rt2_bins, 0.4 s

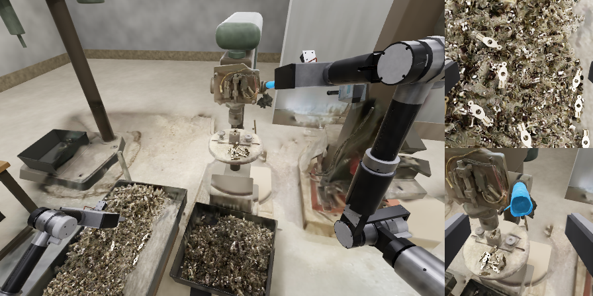R 678 -178 849, 91 15 -39, 16 -99 0, 57. L 618 416 349, 57 -9 -82, -17 -99 0, 82. Base. Camera 140 0 1038, 80 0 -60, 0 -100 0

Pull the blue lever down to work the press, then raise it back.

0 135 130 126 128 127 128 144 128 128 128 128 128 128 0 128 128 128
